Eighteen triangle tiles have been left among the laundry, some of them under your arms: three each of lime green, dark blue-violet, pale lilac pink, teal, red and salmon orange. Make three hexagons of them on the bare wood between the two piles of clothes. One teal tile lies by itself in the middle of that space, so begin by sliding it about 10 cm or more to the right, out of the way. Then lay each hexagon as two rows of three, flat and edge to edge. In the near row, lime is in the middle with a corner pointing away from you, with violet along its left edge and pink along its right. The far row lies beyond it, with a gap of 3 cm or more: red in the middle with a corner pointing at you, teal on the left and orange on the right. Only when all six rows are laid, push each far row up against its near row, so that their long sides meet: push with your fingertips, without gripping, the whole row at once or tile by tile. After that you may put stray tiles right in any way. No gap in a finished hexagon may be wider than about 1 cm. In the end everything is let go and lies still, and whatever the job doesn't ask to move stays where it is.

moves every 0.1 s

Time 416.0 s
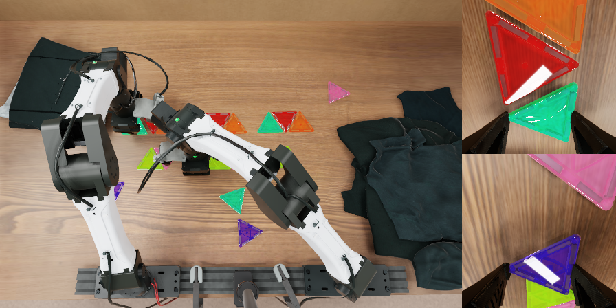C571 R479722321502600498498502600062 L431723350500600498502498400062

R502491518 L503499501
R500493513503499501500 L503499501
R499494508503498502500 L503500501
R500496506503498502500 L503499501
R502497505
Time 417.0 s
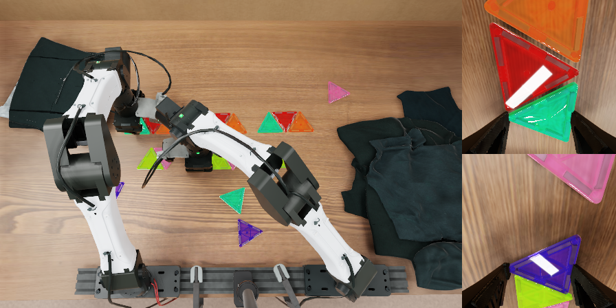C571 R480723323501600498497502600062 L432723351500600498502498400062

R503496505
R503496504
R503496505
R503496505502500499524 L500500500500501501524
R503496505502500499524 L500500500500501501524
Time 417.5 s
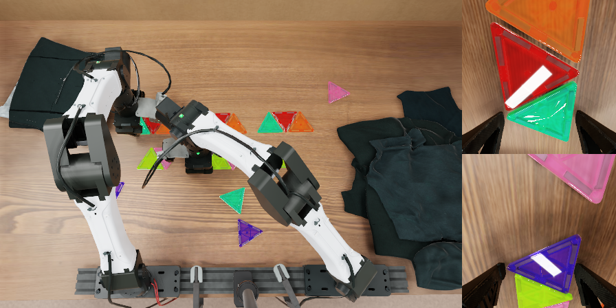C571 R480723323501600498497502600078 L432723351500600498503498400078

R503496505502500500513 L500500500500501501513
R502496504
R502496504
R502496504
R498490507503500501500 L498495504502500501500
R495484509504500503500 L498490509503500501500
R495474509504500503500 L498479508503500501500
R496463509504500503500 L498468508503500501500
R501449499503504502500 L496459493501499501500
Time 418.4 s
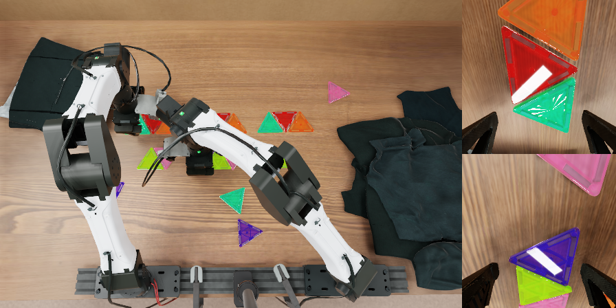C571 R481721323503600497498504600085 L433719351500600497502497400085

R506441489503508502500 L494451482500498500500
R509446478504510503500 L490456474503497501500
R510454471506511505500 L488466471506497501500
R511468467505511504500 L486481466504496501500
R511480464504511503500 L483491462501496501500
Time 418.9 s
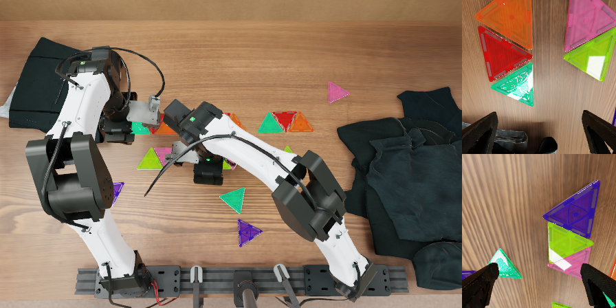C571 R489710313504600496509504600085 L431709339500600497505497400085

R512486462504511502500 L484495461501496500500
R512485464504511503500 L485494462502497501500
R511483465504511504500 L485492463502498501500
R511483465504511504500 L485493462502498501500
R511484467504511504500 L485494464
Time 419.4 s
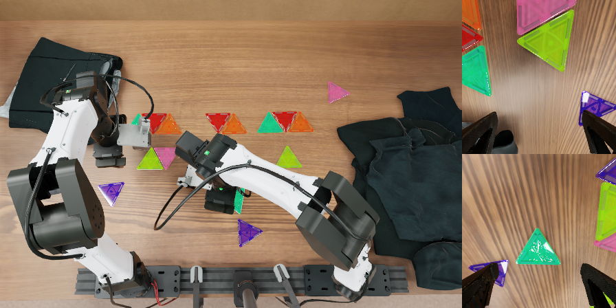C571 R498711297505600496520503598085 L427710323501600496510496401085

R511487466504511504500 L485495462502499501500
R511489465504511504500 L486496462502499501500
R511490465503511503500 L486497462502499501500
R510492468503512503500 L487499465502499501500
R508493473503512504500 L488501469
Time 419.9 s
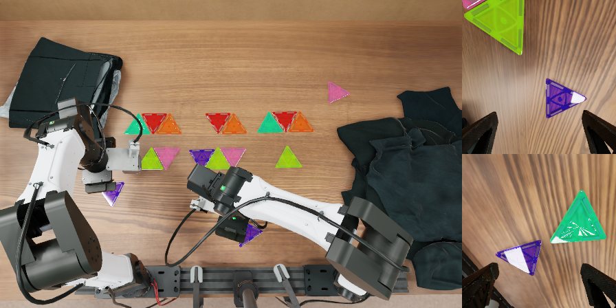C571 R505712282505600496531502595085 L422710309501600497514497401085

R506494477503511504500 L490502473501499501500
R503493481503509504500 L491501477
R499496486503508504500 L493504482
R497498490503507504500 L494505487501500501500
R497498493503506504500 L495506489
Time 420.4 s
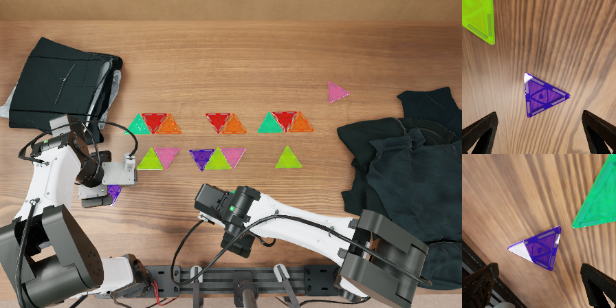C571 R509715276505600497539501592085 L420713302501600497515497401085

R497497494503505504500 L495505490
R495496496503505504500 L496505491501499501500
R495495496503504504500 L496504491
R495496496502504504500 L496504491
R495495496502503504500 L496502492
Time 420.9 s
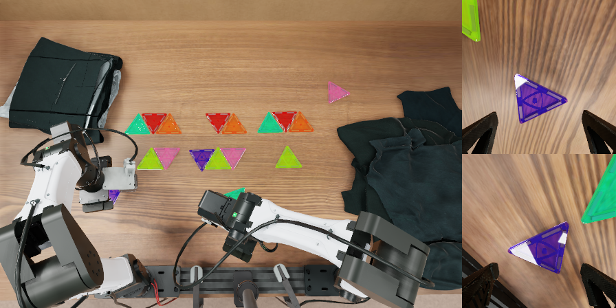C571 R510718273505600497544501590085 L420716300501600497516497401085

R493492498503503504500 L496500494
R492490499503502504500 L496498496
R492490500503501504500 L496497496
R492490500503500504500 L496497496
R492490500503500504500 L497497496
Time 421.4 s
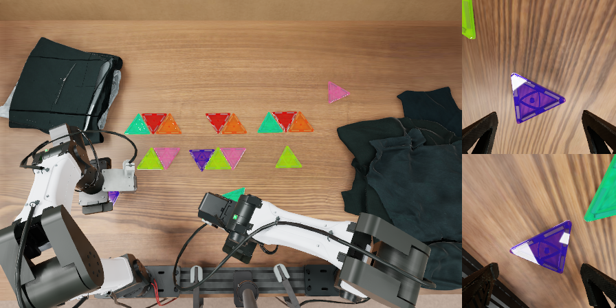C571 R510718273504600497545500589085 L419716299501600498516498401085

R493491501502500504500 L498498498
R495494502502500503500 L499499498
R496496502
R497498502
R498499501
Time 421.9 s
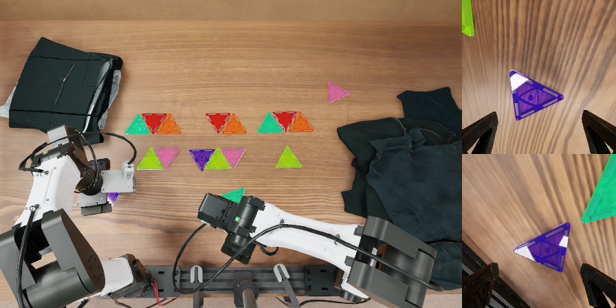C571 R509716273502600499545500589085 L419716298500600498516498401085

R498499501
R498499501
R498499501
R498499501
R498499501
hold
hold
R498499500
R499499500
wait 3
R500505501 L500506501
R500510500 L501511501
R503513499 L502513501
R509516497498500496500 L503514499
R513518495497500495500 L503513499
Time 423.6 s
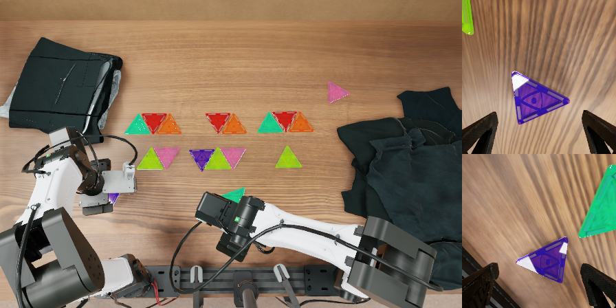C571 R505716274495600502545500589085 L419718299499600501516501401085

R515521494497500494500 L504514498497500498500
R517524494497500493500 L504514499
R517525493496500492500 L504514498
R517523493496500492500 L504512498
R517519493497500493500 L504509498
